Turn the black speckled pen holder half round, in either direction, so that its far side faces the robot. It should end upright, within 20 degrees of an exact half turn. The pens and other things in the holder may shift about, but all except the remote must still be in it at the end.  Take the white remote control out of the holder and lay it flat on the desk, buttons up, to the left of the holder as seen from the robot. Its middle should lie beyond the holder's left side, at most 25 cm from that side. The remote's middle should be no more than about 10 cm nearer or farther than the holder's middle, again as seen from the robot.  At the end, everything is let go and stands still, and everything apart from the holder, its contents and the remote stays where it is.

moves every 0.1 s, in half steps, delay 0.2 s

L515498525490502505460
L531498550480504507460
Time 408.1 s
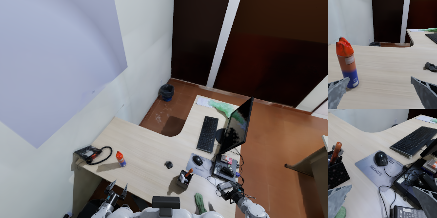C547 R603772327471556578594499535082e599707208 L427776329525528593597501474083e429724202

L544486568482506509461
L531486546490506507480e472534530
L537486544488506507491e470536538
L541494550480504509500
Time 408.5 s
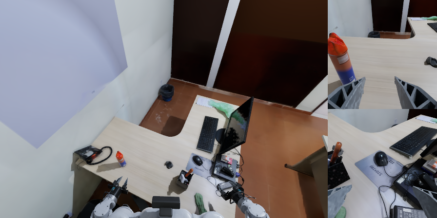C547 R603772327471556578594499535082e599707208 L433775339525541588596502472033e422729208

L556484561480508509500
L536486540490506505500
L542484538490506505500
L550496539480504507500
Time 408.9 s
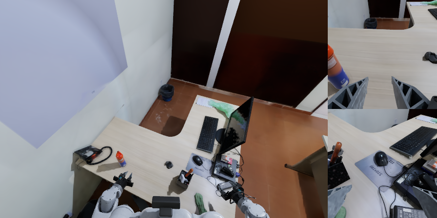C547 R603772327471556578594499535082e599707208 L439776347524554581595503470031e415737218

L565482550482508509500
L569484544482506509500
L572484540480506509500e419488655
L572488534479510511500e408450674
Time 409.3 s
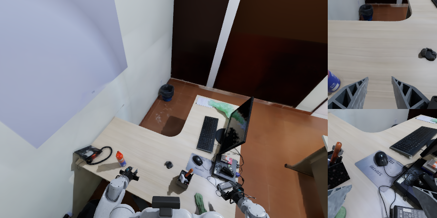C547 R603772327471556578594499535082e599707208 L449776353522567571595503468031e408745236

L541496522485506513500e433448626
L545496517485506515500e463464626
L559498517483506513500
L571492522483506511500
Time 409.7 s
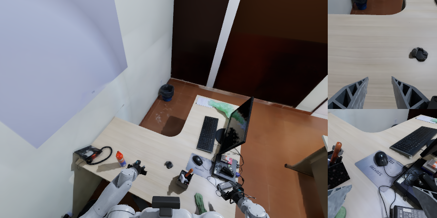C547 R603772327471556578594499535082e599707208 L461775358521576561594503465031e397742262

L553490519490504505500e517494595
L555488515492504504500
L560498505484504507500
L581494507484506505500e544476612
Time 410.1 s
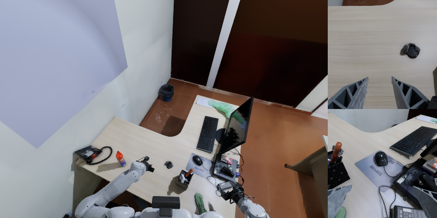C547 R603772327471556578594499535082e599707208 L472775360516585550592505462031e401740286

L555492509490504505500e521460583
L546494507492504508500
L562498498488502507500
L574496498486504507500
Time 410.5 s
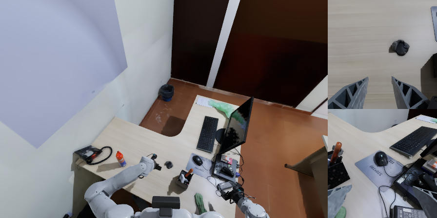C547 R603772327471556578594499535082e599707208 L484775360515590541591503459031e407737302

L548494503492504506500
L548496501494504506500
L560502491488502507500e553452559
L574500490488504507500
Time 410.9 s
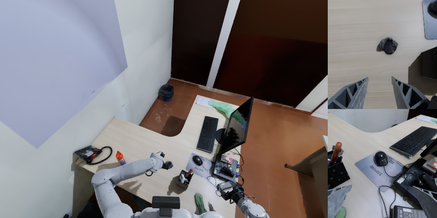C547 R603772327471556578594499535082e599707208 L497775358512594532591503458031e416726318

L550498497494502504500
L550500491492502504500e548466533
L559502485490502505500e560460537
L571498484490504505500
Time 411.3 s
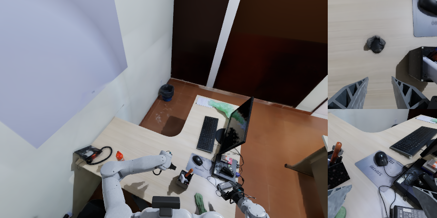C547 R603772327471556578594499535082e599707208 L508776356510596525590502456031e425721326

L549500489494502504500
L549502487494502504500
L559504481490502505500e565460522
L573504476488502505500e577452522
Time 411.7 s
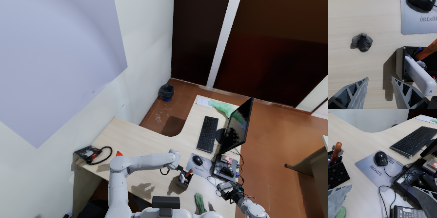C547 R603772327471556578594499535082e599707208 L520776353507598518589502455031e439715332

L546498493
L547500487496502502500
L559504481490502505500e568470504
L569504476490502505500e580462503
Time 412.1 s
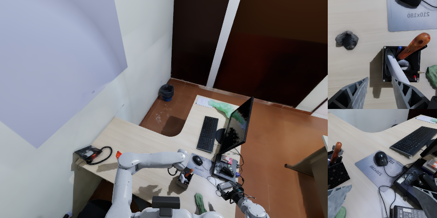C547 R603772327471556578594499535082e599707208 L530776349505599512589501454031e450710334

L548500491496502504500
L537500490496502504500
L535502488494500502500
L535502486496502502500e542478494
